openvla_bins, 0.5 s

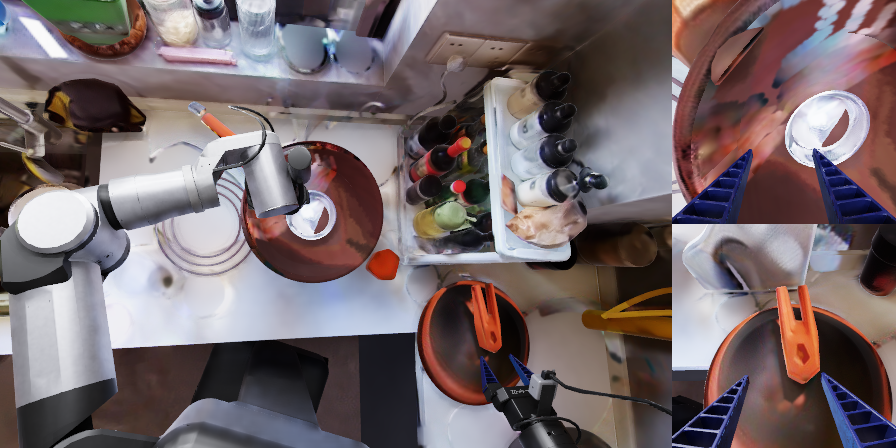R 376 314 813, -14 -61 78, 98 0 18, 73. L -125 -43 809, -7 7 99, 99 -9 8, 62. Camera 910, 18 -13 -97

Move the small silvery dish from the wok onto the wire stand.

128 128 128 128 128 128 183 132 134 138 121 131 138 154
